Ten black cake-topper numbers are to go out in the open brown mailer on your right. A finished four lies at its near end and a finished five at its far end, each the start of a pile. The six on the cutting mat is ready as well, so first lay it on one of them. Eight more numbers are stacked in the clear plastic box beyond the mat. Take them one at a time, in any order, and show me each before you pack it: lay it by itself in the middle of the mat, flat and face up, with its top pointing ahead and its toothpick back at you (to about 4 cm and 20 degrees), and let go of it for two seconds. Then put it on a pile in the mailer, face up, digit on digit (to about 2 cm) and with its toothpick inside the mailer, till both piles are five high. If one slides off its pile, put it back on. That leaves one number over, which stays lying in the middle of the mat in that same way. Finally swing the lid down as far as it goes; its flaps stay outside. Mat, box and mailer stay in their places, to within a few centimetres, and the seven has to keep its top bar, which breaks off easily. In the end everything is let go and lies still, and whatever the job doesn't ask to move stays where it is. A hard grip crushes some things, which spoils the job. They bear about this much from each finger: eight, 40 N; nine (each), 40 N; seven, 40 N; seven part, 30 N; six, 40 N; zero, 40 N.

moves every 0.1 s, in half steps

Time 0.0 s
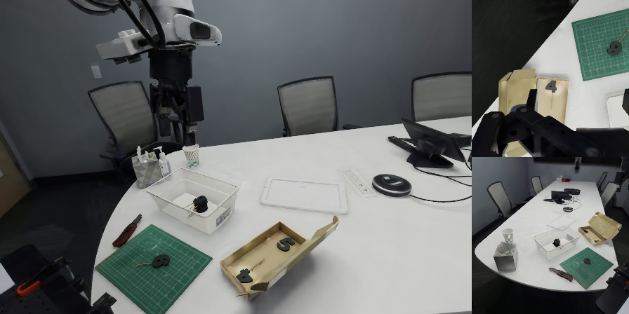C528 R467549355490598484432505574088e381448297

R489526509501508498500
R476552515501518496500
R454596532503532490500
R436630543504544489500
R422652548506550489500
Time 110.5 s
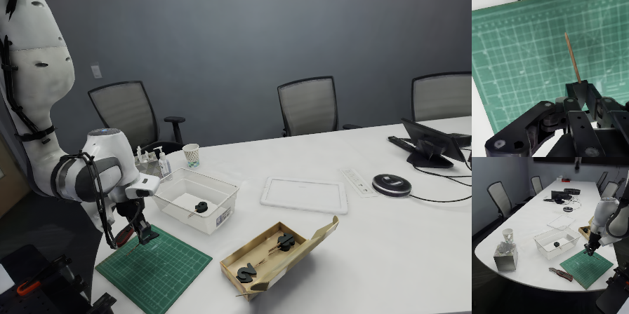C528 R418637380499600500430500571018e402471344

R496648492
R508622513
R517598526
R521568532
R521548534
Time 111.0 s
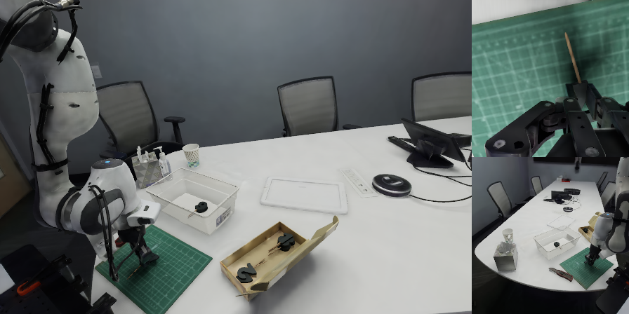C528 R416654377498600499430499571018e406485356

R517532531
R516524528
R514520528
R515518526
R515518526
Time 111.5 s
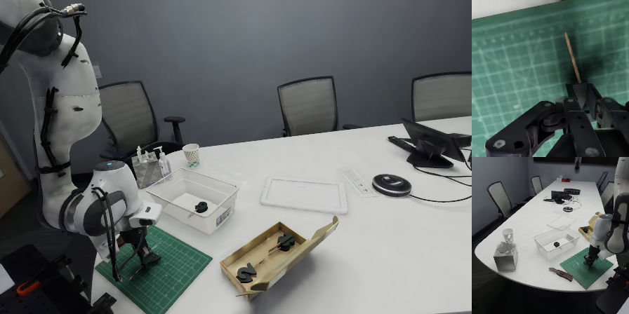C528 R416655378499600500430499571018e407487357

R514518523
R510516520
R506514513
R505508506
R502504501
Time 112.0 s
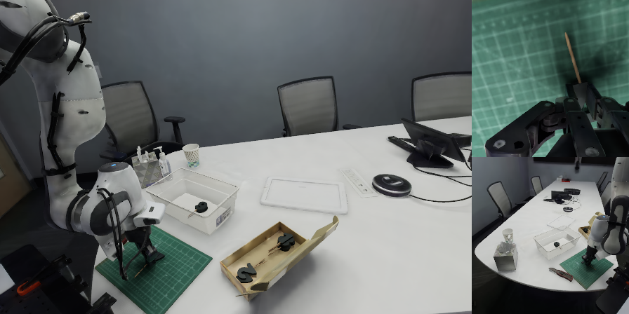C528 R418658381500600500430500571018e406490359

hold
R499496496
R499496496
R499496496
R499496497
R499496497
R499496497
R499496497
R499494497
R499494497
R498494499
R498494499500498500540
R498494499500498500540
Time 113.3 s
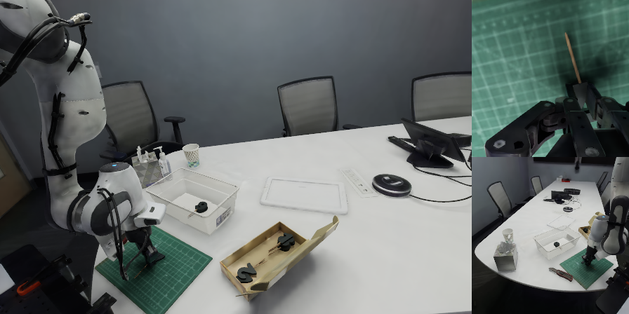C528 R418658381500600500430500572022e406490359

R499496497500498500540
R499498497500498500536
R499498497500500500527
R501500498500500500518
R500500500500500500509
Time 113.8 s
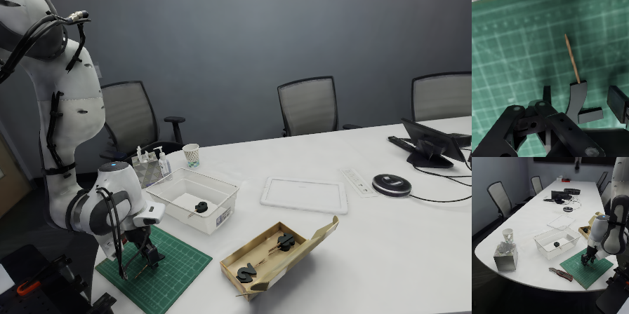C528 R418657380500600500430500571063e406489359

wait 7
R500504500
R500508500
R500508500
R500508500
R500508500
R500508500
R500508500
R500508500
R499508502
R501506503
R503504505
R502504507
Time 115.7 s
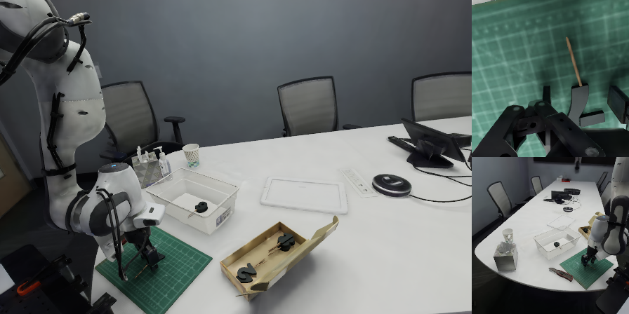C528 R418658380500600499430500571063e406490359

R503502505
R501502504
hold
hold
hold
hold
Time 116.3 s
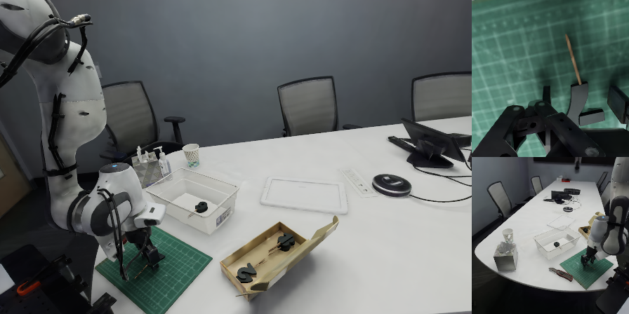C528 R418658380500600499430500571063e406490359

R500500500500500500460
R500500500500500500460
R500500500500500500460
R500500500500500500460
R500500500500500500460
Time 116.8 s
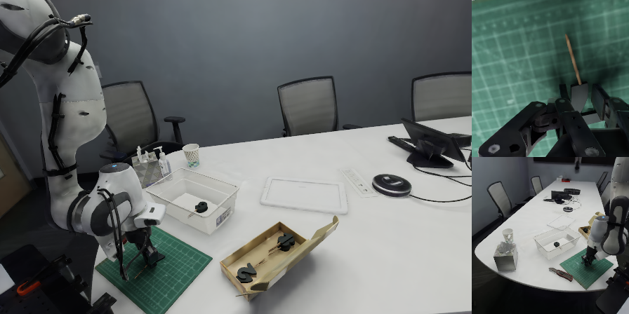C528 R418658380500600499430500571026e406490359

R500500500500500500469
R500500500500500500478
R500500500500500500482
R500500500500500500482
R500500500500500500482
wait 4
R500468500500492500490
R500438500500484500490
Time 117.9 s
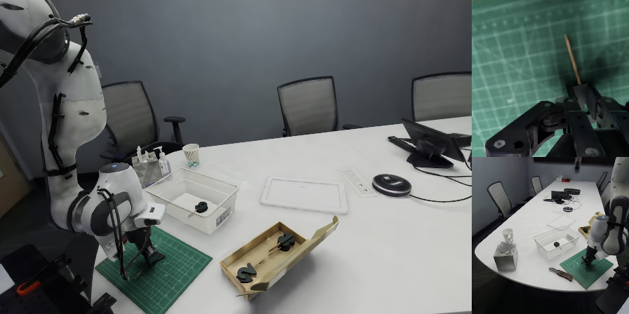C528 R418658381500600500429500570018e406489358

R504382499500470500490
R506334494500456500490
R544318480497426501490
R582318467496400501490
R625358456496384499490
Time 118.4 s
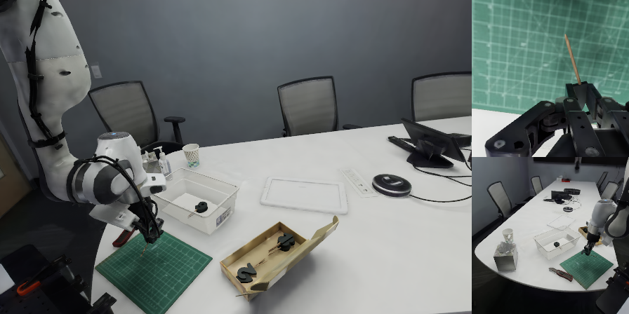C528 R424636385499600502406499535018e407472342

R611406454497410497490
R615444457497406497490
R576472474496426499490
R593482486496412501490
R579488489496430499490
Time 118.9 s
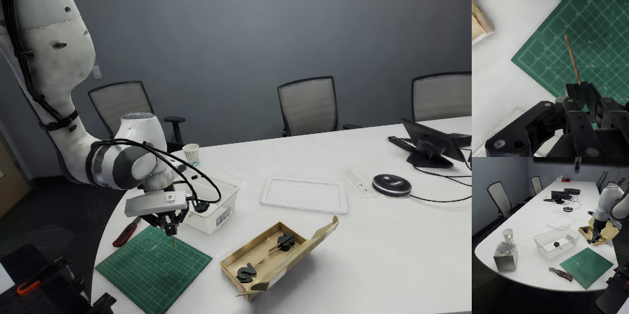C528 R444626379500600502402500481018e416467324

R609492488496416499490
R589498491496432499490
R615506488496416499490
R590508493498434499490
R616512491498418499490
